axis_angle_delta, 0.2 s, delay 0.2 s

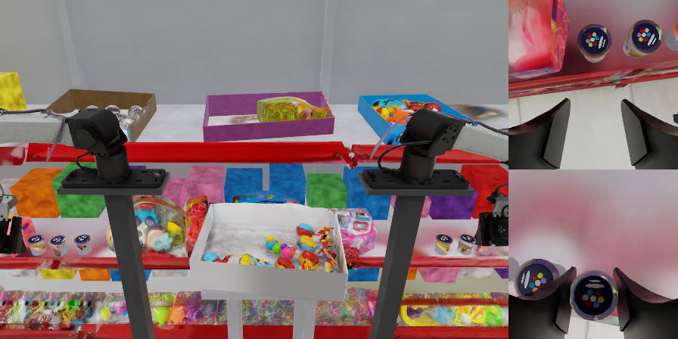R 291 -699 34, 82 15 -55, 14 -99 -7, 45. L 179 720 85, 79 -10 -61, -13 -99 0, 60. Camera -697 13 763, 90 1 -44, 1 -100 0

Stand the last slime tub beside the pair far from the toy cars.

right position: 0.1 -1.2 -0.3; rotation: -0.95 0.20 -0.22 3.4; gripper: 3.4
left position: 0.0 0.0 0.0
